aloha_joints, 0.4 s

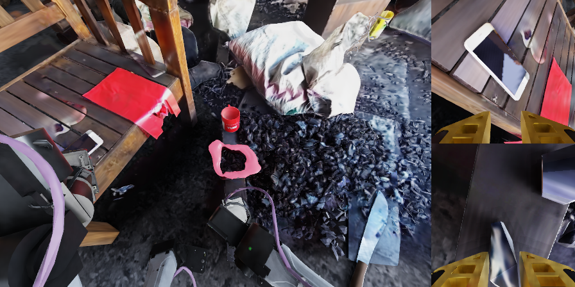R joints 62 70 42 -53 7 36, 118 -8 85, 18 9 -98, 42 -91 0, 20. L joints 25 56 89 -70 -29 -75, 166 350 402, 42 73 -53, 72 9 69, 20. Camera 102 21 700, 45 14 -88, 16 -98 -7
[0.433, 0.984, 1.555, -1.229, -0.512, -1.313, 0.22, 1.074, 1.216, 0.730, -0.919, 0.118, 0.627, 0.21]

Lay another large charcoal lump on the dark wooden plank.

[0.433, 0.984, 1.555, -1.229, -0.512, -1.313, 0.22, 1.074, 1.220, 0.729, -0.911, 0.123, 0.630, 0.16]
